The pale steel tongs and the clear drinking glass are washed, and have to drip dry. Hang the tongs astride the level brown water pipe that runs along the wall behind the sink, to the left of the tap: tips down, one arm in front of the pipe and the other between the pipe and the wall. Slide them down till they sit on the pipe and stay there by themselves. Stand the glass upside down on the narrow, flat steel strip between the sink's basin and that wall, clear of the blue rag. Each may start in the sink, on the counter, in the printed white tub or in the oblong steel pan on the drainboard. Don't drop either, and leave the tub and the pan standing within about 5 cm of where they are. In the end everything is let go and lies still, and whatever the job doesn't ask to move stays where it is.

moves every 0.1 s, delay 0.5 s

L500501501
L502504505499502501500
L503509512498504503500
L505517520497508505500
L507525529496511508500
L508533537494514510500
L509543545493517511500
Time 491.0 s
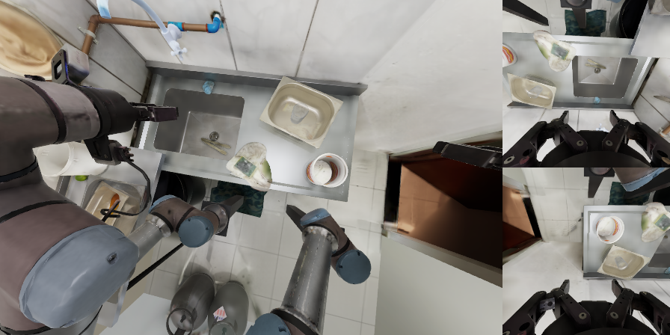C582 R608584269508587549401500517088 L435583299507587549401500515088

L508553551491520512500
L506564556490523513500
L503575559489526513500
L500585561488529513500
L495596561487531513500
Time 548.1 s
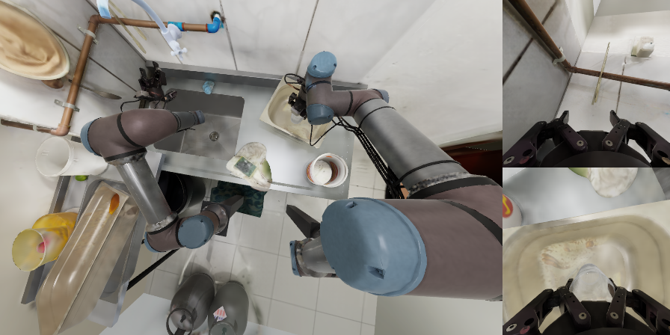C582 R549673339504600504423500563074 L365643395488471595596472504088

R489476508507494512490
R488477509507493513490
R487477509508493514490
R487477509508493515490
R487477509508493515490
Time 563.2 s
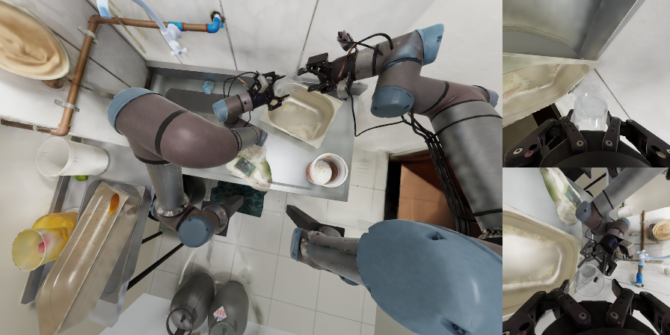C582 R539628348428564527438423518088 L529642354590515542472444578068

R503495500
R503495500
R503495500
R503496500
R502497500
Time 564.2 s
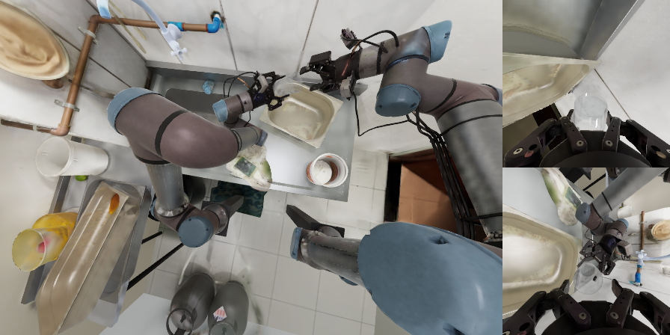C582 R540626347428564527438423518088 L529642354590515542472444578068

L495503505505499504490
L491505509508498506490
L487507513511496509490
L483509517514495512490
L479511520517494515490
L475513522520493517490
L470513525522492520490
L466515527524492523490
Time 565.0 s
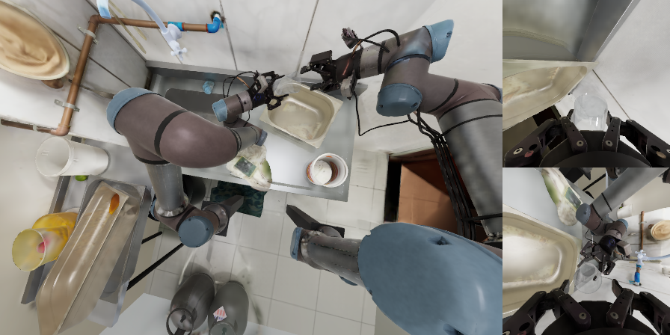C582 R541626348428564527439423518088 L527643356588516544474438574068

L462516528526492526490
L458517529527492530490
L454518529527492533490
L451519529527492535490
L447520528527493538490
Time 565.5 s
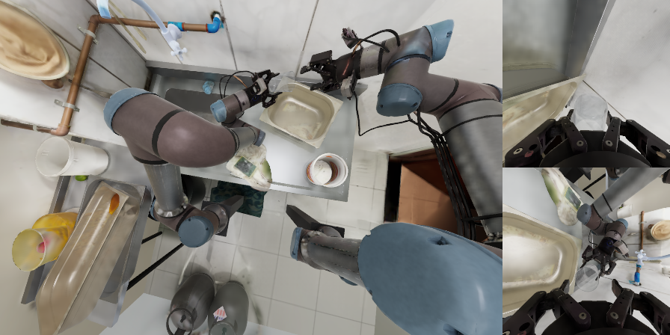C582 R541626348428564527439423518088 L521646363582520553480422560068

L444520527526493540490
L442520525525494542490
L440520524524495544490
L439520521522496545490
L438520519520496546490
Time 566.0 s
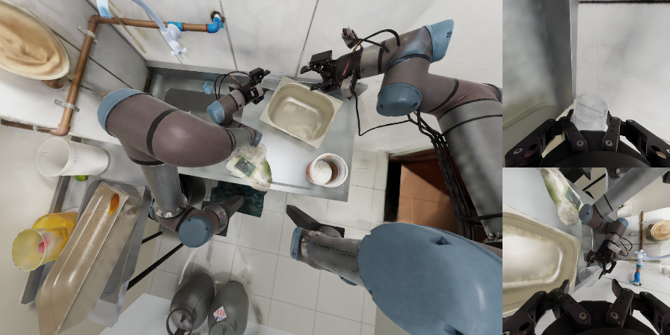C582 R541626348428564527439423518088 L506652372568528568508405531068

L437519517518497546490
L437518514516498546490
L438516512514499545490
L440515509511499545490
L442514507509500543490
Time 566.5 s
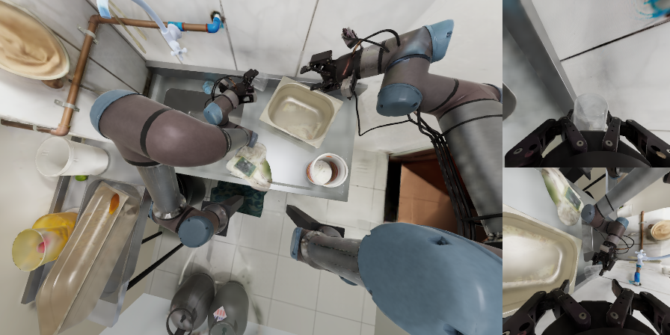C582 R541626348428564527439423518088 L491658379551535578544411511068

L445512505507500541490
L449511503506500538490
L453509502504500535490
L457508500503501532490
L463507499502501528490
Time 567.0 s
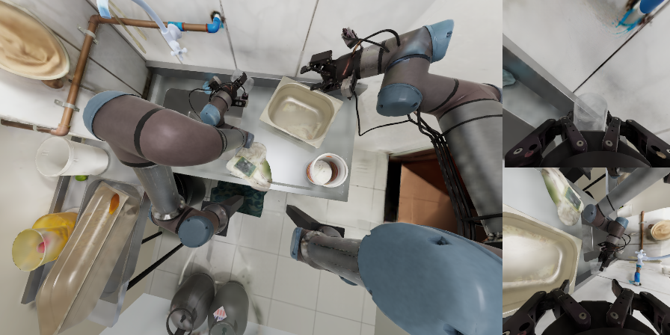C582 R541626348428564527439423518088 L472663384531541585580440500068

L468505499501501524490
L475504499501501519490
L482502499501500514490
L488501499500500509490
L493501499500500505490
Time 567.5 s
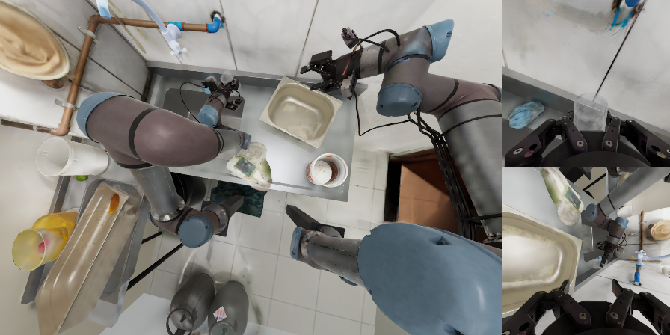C582 R541626348428564527439423518088 L458667385515545588596474497068

L496500499
L498500499
hold
hold
hold
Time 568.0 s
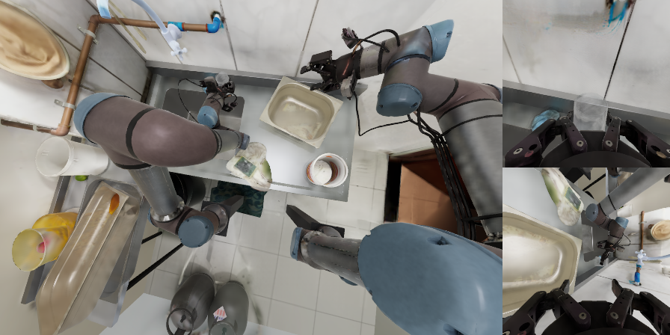C582 R541626348428564527439423518088 L452668385508546588599490496068

hold
L501502503500501501490
L501505505
L502509510500502504490
L503513513500503505490
L503517515500504507490
L503518516500504507490
L503519515500503506490
